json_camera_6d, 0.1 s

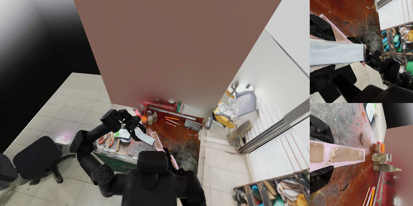R 43 410 1157, -32 -36 88, 94 -26 23, 56. L -87 259 975, 54 74 39, -49 66 -57, 58. Camera 1156, 2 -64 -77
{"right": {"position": [0.043, 0.410, 1.157], "rotation": [-0.147, -0.897, -0.417, 0.936, -0.262, 0.233], "gripper": 0.056}, "left": {"position": [-0.087, 0.259, 0.975], "rotation": [0.684, -0.115, -0.720, -0.491, 0.657, -0.571], "gripper": 0.058}}

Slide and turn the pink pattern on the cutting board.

{"right": {"position": [0.041, 0.415, 1.158], "rotation": [-0.137, -0.902, -0.410, 0.940, -0.249, 0.235], "gripper": 0.080}, "left": {"position": [-0.087, 0.259, 0.975], "rotation": [0.684, -0.114, -0.720, -0.491, 0.658, -0.571], "gripper": 0.017}}
